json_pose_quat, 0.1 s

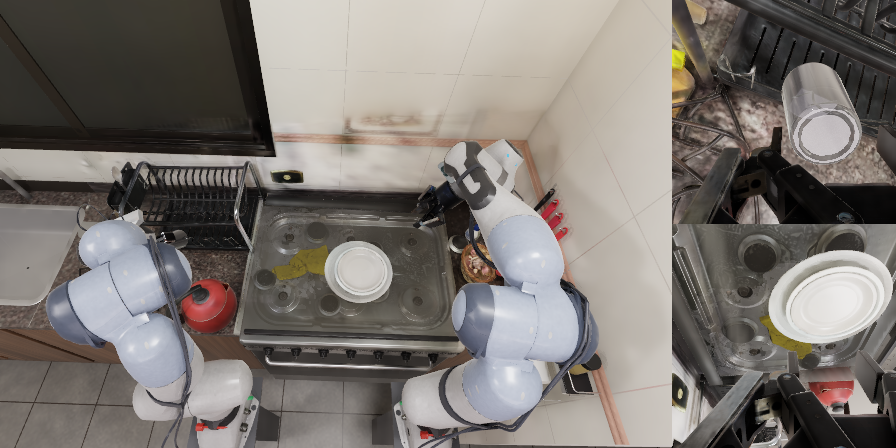R 510 -258 322, -10 54 -84, -99 -3 10, 48. L 482 589 147, 54 -10 -83, 30 -90 31, 74. Camera -95 -1 1251, 53 -1 -85, 3 -100 3
{"right": {"position": [0.510, -0.258, 0.322], "rotation": [0.163, -0.678, 0.678, 0.234], "gripper": 0.048}, "left": {"position": [0.482, 0.589, 0.147], "rotation": [0.110, 0.938, 0.192, 0.267], "gripper": 0.074}}

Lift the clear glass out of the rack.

{"left": {"position": [0.500, 0.593, 0.127], "rotation": [0.111, 0.939, 0.190, 0.263], "gripper": 0.070}}
